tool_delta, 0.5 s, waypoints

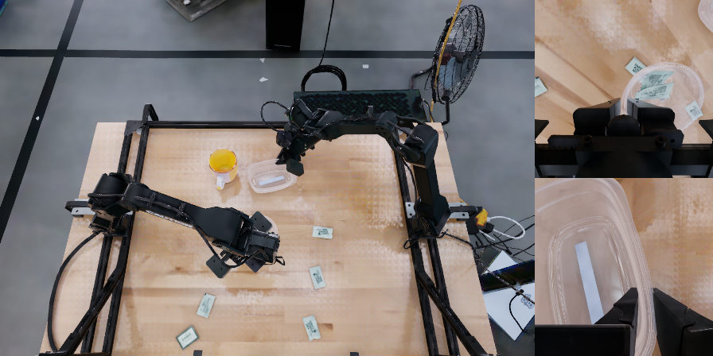R 38 999 523, -61 78 -14, -2 16 99, 8. L -60 915 219, 11 99 11, 70 -16 70, 6. Camera 1039, 0 91 42, 100 0 0

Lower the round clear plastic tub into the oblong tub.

R500500500500499500492 L615650532499500502494
